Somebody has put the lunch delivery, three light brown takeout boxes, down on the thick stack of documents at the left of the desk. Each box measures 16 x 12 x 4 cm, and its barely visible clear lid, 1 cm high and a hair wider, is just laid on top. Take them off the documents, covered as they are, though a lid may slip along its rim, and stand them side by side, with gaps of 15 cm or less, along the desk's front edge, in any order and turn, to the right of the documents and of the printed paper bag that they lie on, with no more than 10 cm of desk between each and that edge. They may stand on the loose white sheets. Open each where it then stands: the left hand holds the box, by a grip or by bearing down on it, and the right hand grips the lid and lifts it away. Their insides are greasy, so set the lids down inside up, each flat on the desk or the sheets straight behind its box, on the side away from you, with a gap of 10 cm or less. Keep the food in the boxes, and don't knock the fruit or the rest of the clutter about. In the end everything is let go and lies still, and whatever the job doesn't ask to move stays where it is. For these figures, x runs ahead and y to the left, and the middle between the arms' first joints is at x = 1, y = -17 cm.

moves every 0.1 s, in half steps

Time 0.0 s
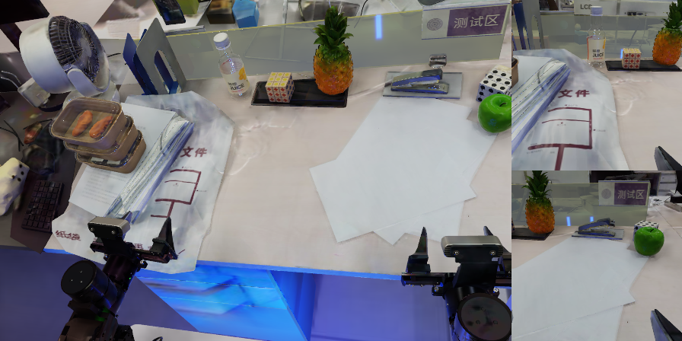C550 R538670342508506599599506491088 L403668371525509596597502474088

L498492509495494497494
L495482517493488493494
L485450538487474486481
L476426554484462481483
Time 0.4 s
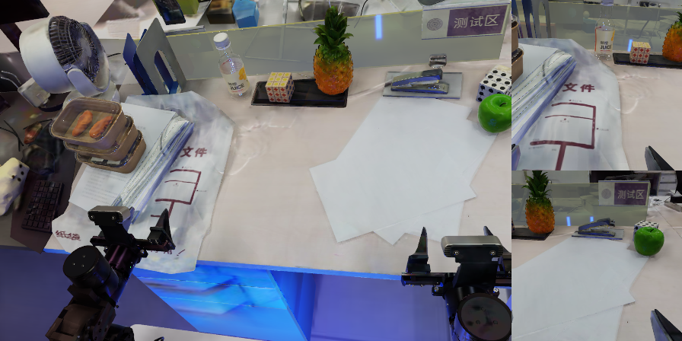C550 R538670342508506599599506491088 L403665375517519597598496483072

L470416565479452476473
L468418566474448473481
L468426564470448473473
L468432562470448473482
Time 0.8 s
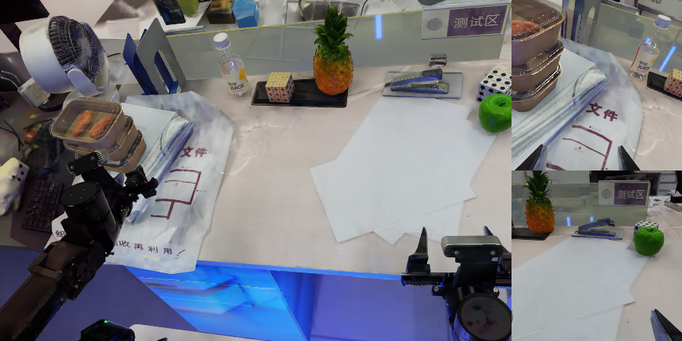C550 R538670342508506599599506491088 L398649389492534594597481515038

L463444557468448474478
L457448552468448474486
L446460544466448474486
L440466539467450476492
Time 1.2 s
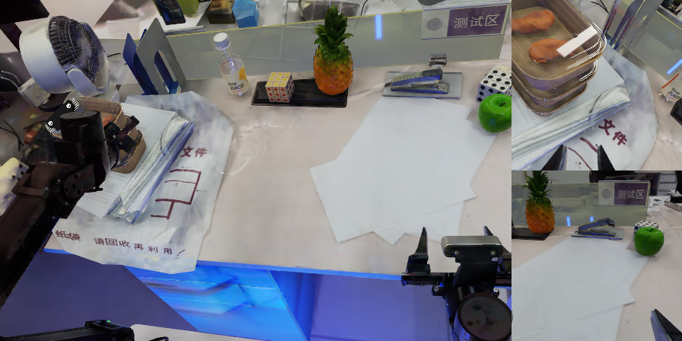C550 R538670342508506599599506491088 L390638401473555579583472548016

L431476532465450477495
L428482529465450477500
L435490521467456478500
L444496514471462479500
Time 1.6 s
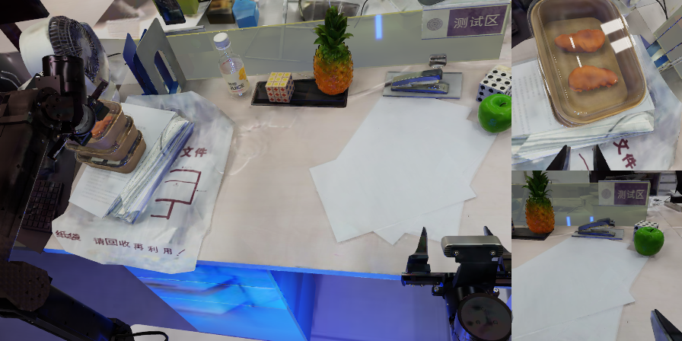C550 R538670342508506599599506491088 L377634410462573557561474575013

L460498504478472484500
L473500499484480491500
L489500494491490496500
L494500493
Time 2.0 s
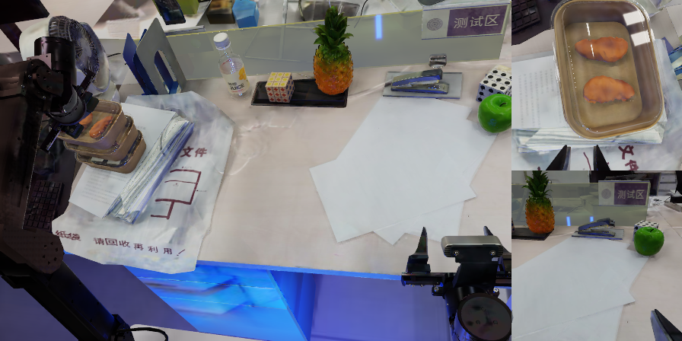C550 R538670342508506599599506491088 L373634411461579546551477583013

L496498493
L497498495
L497498495
L497498496
L497498495
L497498495
L497500495
L497500495
L497498496
L497498496
L497498495
L497498495
L497498496
L489504496
L481510498500494502500
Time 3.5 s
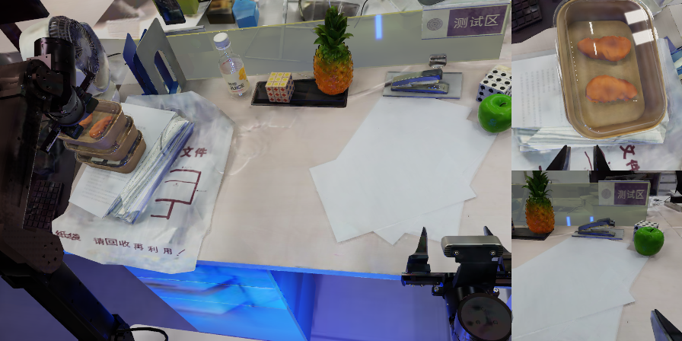C550 R538670342508506599599506491088 L372635411461580546551477583013

L461522500500486502500
L445528503503482504500
L434532505503478504500
L440528506505480503500
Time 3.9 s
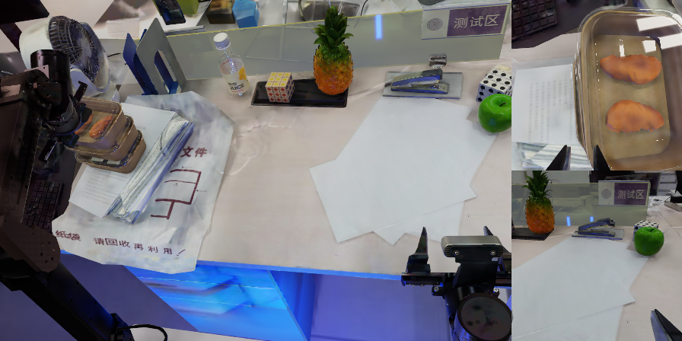C550 R538670342508506599599506491088 L363642411456580541542478588013

L456518505505486503500
L464516505503490504500
L469514506501492504500
L470516504501492504500
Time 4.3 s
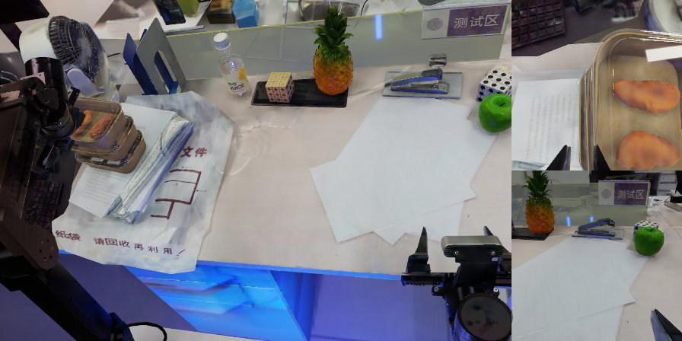C550 R538670342508506599599506491088 L357646413454580539536477590013

L480510502501494504500
L484506501
L484504503
L482508502
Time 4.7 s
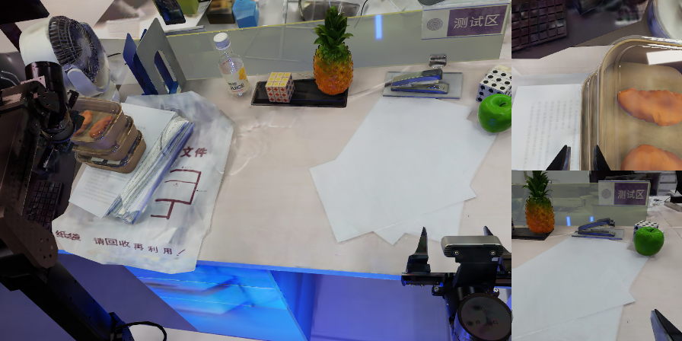C550 R538670342508506599599506491088 L355648413453579539535476591013

L484508503
L488506502
L490504502
L488506502
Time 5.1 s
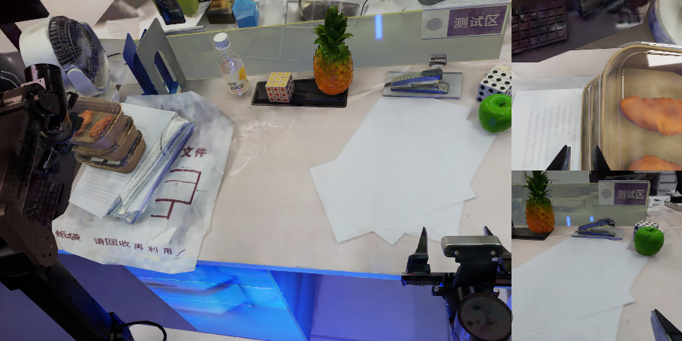C550 R538670342508506599599506491088 L353650414452579539535476591013

L490504500
L494502499
hold
hold
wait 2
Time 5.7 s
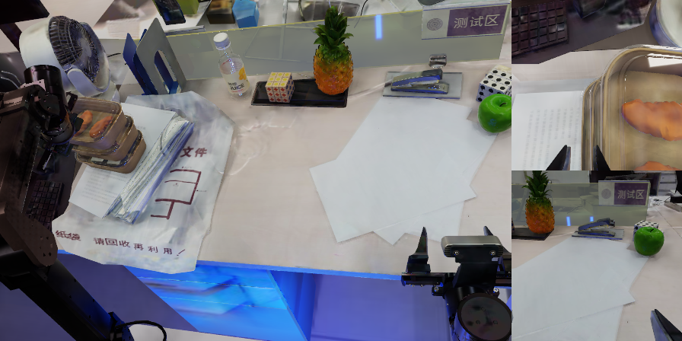C550 R538670342508506599599506491088 L352651414452579539535476591013

hold
L498498498498500502525
L498498498500500502525
L498498498500500500515
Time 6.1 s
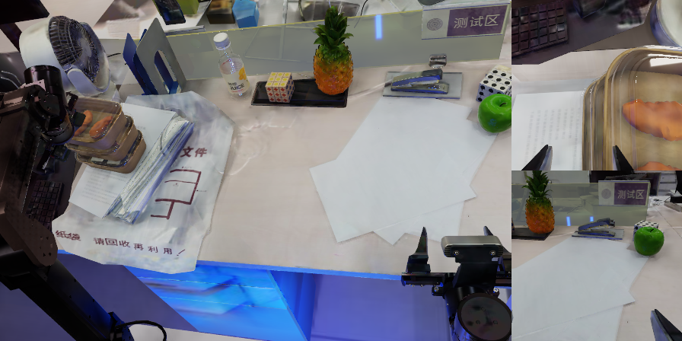C550 R538670342508506599599506491088 L352651414452579539535477591037

hold
hold
hold
L502496500
hold
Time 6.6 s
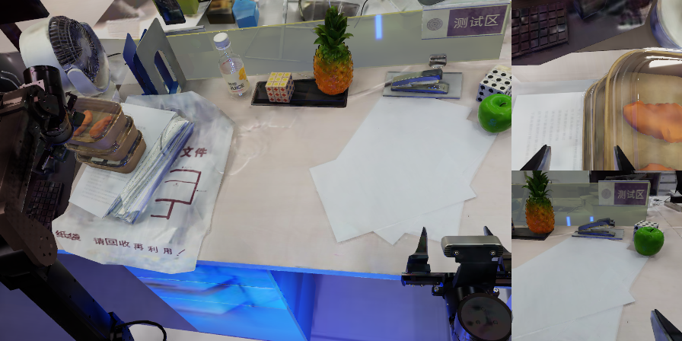C550 R538670342508506599599506491088 L352651414452579539535477591038

hold
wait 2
L505498505
L506498511
L507504515
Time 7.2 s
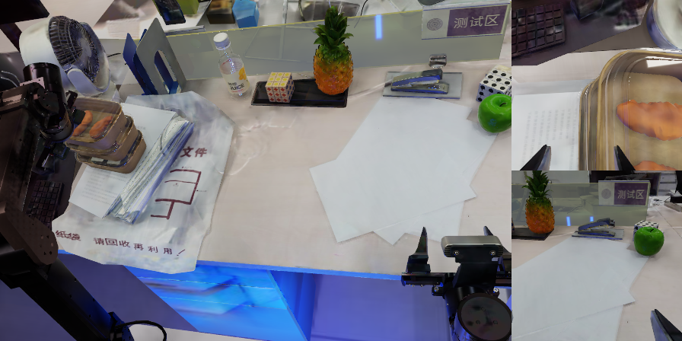C550 R538670342508506599599506491088 L352650415452579539536476590038

L505512515
L504514511498500500488
L504518509498500500488
L504518511498500500483
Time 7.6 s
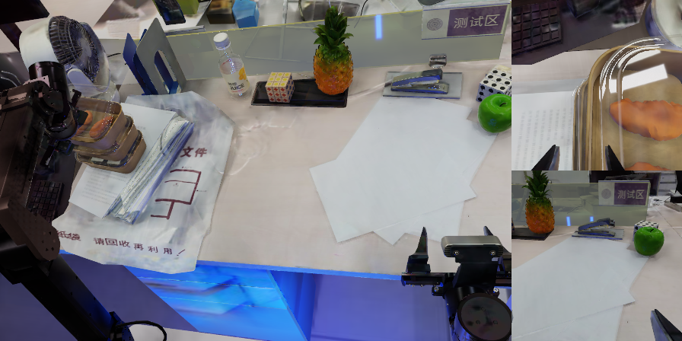C550 R538670342508506599599506491088 L353651417452579539536477590025

L502518512500500500489
L500520510500498500492
L500520508
L500522508
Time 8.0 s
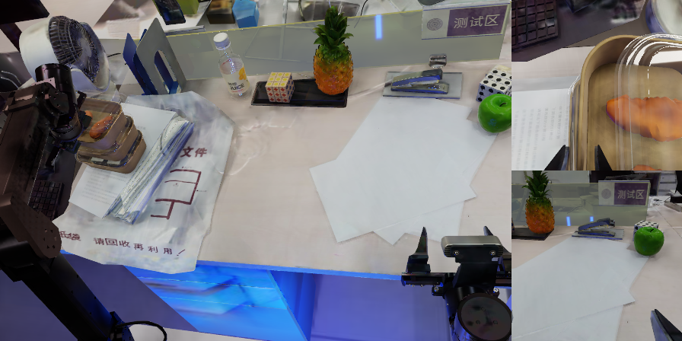C550 R538670342508506599599506491088 L354654419453579539536477590015

L500520508
L497512507
L498506502
L498504500500498502486
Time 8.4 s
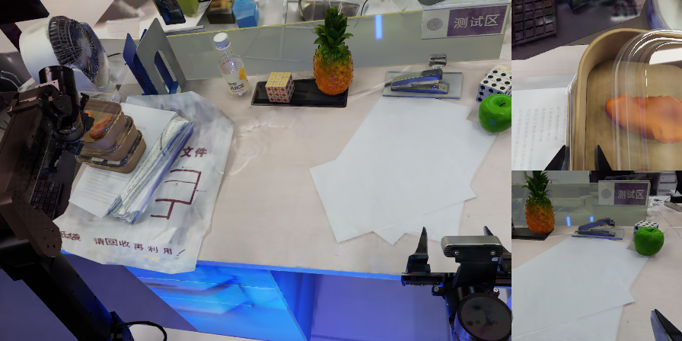C550 R538670342508506599599506491088 L354656419453579539536477590010

L498504500500498502486
L496502503
L496502501
L496502501
L496502501
L498496498
L497492496
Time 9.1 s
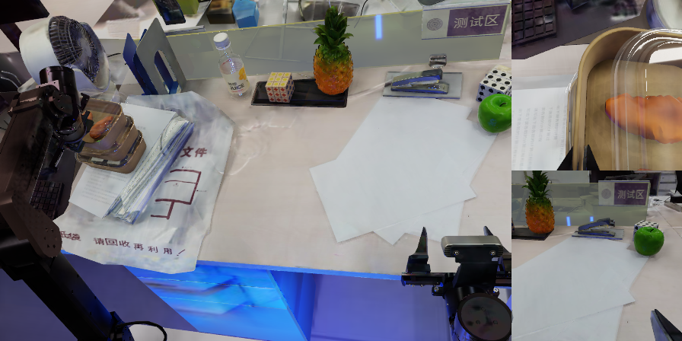C550 R538670342508506599599506491088 L354656419453579539536477590003

L500476490
L501460485
L500446482
L500440480
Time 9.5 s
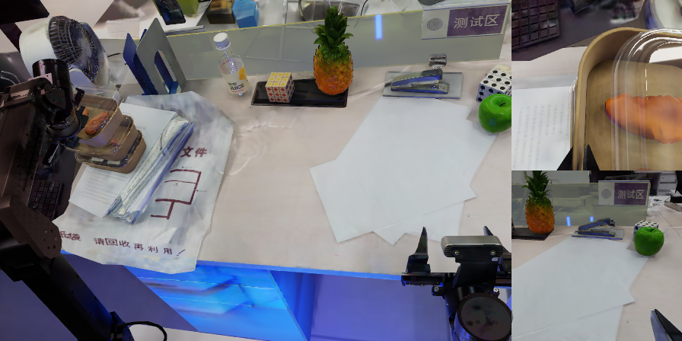C550 R538670342508506599599506491088 L355651418453579538537478590003

L500452482
L501464484
L498482490
L497490495
